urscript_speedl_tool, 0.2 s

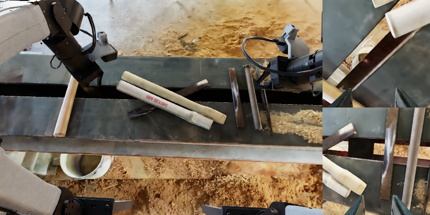R 259 407 266, -28 91 29, 96 28 4, 30. L -218 454 323, 4 99 10, 66 5 -75, 45. Camera 554, -2 90 44, 100 3 0

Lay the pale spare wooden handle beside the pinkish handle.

speedl(in_tool([0.000, 0.000, 0.000, 0.00, 0.00, 0.00]), a=5) # right
rq_move(178) # right
speedl(in_tool([0.137, 0.178, -0.007, 0.25, 0.20, 1.74]), a=5) # left
rq_move(121) # left
